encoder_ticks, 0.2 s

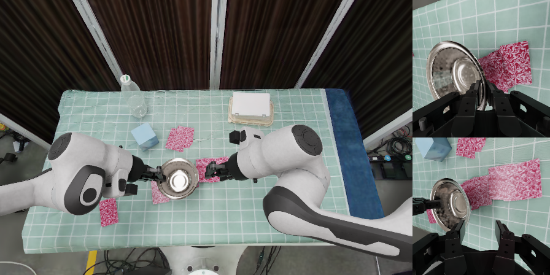R joints -71 60 85 -145 -52 142 2, 405 4 164, -6 51 -86, 9 -85 -51, 44. L joints -81 -41 98 -158 25 156 123, 391 182 108, 6 -52 -85, -9 85 -52, 8. Camera 214 13 892, 39 5 -92, 12 -99 0
1238,2729,3019,395,1455,3669,2074,44,1130,1579,3167,245,2333,3826,3443,8

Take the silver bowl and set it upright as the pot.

1238,2729,3018,395,1454,3669,2075,44,1120,1586,3162,241,2330,3836,3430,0
